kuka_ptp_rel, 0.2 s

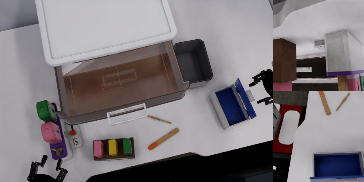R joints 28 79 -91 -43 73 90 -114, 312 -372 152, -4 32 -95, 99 13 0, 49. L joints 20 -112 100 34 -154 -74 -23, 243 256 120, 88 -41 -22, 42 91 0, 40. Camera 159 27 978, 27 -6 -96, -21 -98 0

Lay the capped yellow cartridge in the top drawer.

R: GRIP(50.0)
L: PTP_REL {A1 3.81, A2 1.13, A3 0.78, A4 6.51, A5 0.62, A6 2.19, A7 -1.69}
L: GRIP(59.7)
